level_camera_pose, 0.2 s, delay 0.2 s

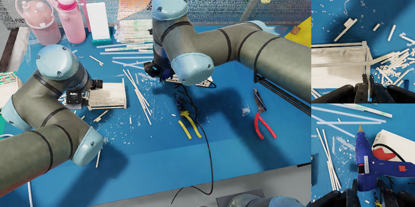R 91 611 408, 11 99 10, 97 -13 20, 34. L -177 678 386, -2 94 34, -100 0 -5, 5. Camera 745, 8 89 44, 100 -9 0
R523653352511599510597487520034 L456670346498594534400500495005

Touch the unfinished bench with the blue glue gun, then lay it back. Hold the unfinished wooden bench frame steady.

R514650340507600498577495564000 L456670346498594534400500495000
